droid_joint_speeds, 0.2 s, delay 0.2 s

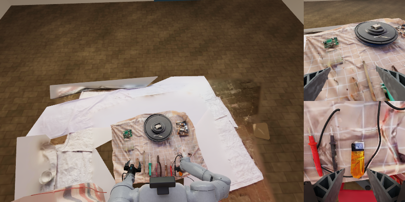R joints -82 -48 23 -77 94 35 -37, 160 -220 43, -13 2 -99, 1 -100 -2, 38. L joints 133 -52 -67 -106 -27 -3 21, 238 196 196, 78 -12 -62, -15 -99 0, 83. Camera 58 39 1578, 49 -1 -87, -4 -100 -1

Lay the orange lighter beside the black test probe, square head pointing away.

[0.00, -0.01, 0.01, 0.00, 0.01, 0.01, -0.05, 0.28, 0.00, 0.00, 0.00, 0.00, 0.00, 0.00, 0.00, 0.00]
